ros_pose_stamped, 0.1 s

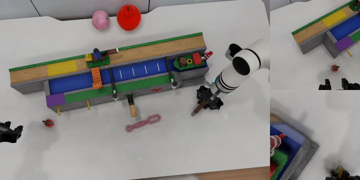R 328 -203 16, -10 12 -99, -76 -65 0, 20. L 296 365 172, 32 -15 -94, -43 -90 0, 30. Camera 165 48 932, 25 -3 -97, -12 -99 0
right_pose: {position: {x: 0.3285, y: -0.2025, z: 0.0159}, orientation: {x: -0.906, y: 0.416, z: 0.071, w: 0.034}}
right_gripper: {position: 0.0201}
left_pose: {position: {x: 0.2959, y: 0.3647, z: 0.1716}, orientation: {x: 0.960, y: -0.217, z: 0.175, w: 0.038}}
left_gripper: {position: 0.0302}

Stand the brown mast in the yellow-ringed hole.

right_pose: {position: {x: 0.3292, y: -0.2022, z: 0.0229}, orientation: {x: -0.906, y: 0.416, z: 0.071, w: 0.034}}
right_gripper: {position: 0.0000}
left_pose: {position: {x: 0.2960, y: 0.3647, z: 0.1716}, orientation: {x: 0.960, y: -0.217, z: 0.175, w: 0.038}}
left_gripper: {position: 0.0299}
